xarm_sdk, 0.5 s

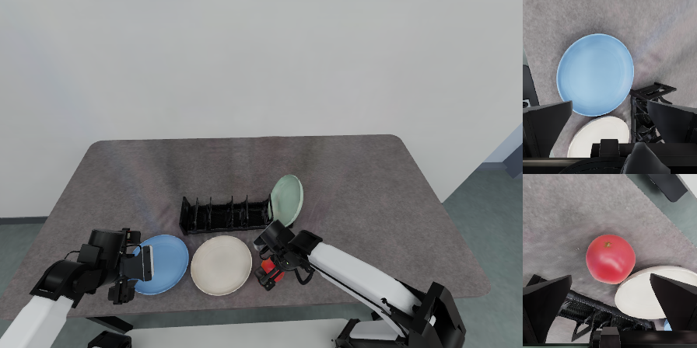R 204 -115 99, 21 15 -96, -62 79 -1, 92. L 205 270 168, 48 -1 -88, 88 -4 48, 92. Camera -71 -45 834, 65 -4 -75, -4 -100 1
right.set_servo_cartesian([203.6, -115.1, 99.4, -179.2, 15.2, -141.5])
right.set_gripper_position(850)
left.set_servo_cartesian([205.3, 270.2, 167.8, 151.4, -0.3, 87.9])
left.set_gripper_position(844)

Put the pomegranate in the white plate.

right.set_servo_cartesian([215.4, -105.3, 43.3, -179.2, 15.2, -141.5])
left.set_servo_cartesian([205.5, 270.3, 167.9, 151.4, -0.3, 87.8])
left.set_gripper_position(849)
